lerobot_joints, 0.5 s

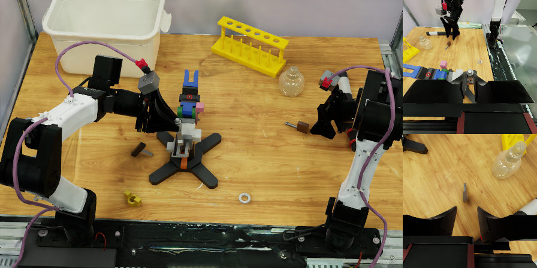R joints -18 99 50 -21 -55 -67, 345 -292 56, 45 72 -53, 85 -52 2, 51. L joints -15 67 41 -15 73 37, 205 87 203, -3 -98 -18, -100 2 5, 16. Camera -668 0 1199, 64 2 -77, 3 -100 0
{"right_j1.pos": -18.4, "right_j2.pos": 99.0, "right_j3.pos": 50.0, "right_j4.pos": -21.1, "right_j5.pos": -55.3, "right_j6.pos": -67.2, "right_grip.pos": 57, "left_j1.pos": -15.3, "left_j2.pos": 67.4, "left_j3.pos": 40.6, "left_j4.pos": -14.8, "left_j5.pos": 73.3, "left_j6.pos": 37.5, "left_grip.pos": 18}

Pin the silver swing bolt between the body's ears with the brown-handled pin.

{"right_j1.pos": -18.0, "right_j2.pos": 99.2, "right_j3.pos": 50.1, "right_j4.pos": -22.0, "right_j5.pos": -57.4, "right_j6.pos": -67.3, "right_grip.pos": 58, "left_j1.pos": -16.1, "left_j2.pos": 67.4, "left_j3.pos": 37.2, "left_j4.pos": -6.7, "left_j5.pos": 76.7, "left_j6.pos": 36.2, "left_grip.pos": 0}
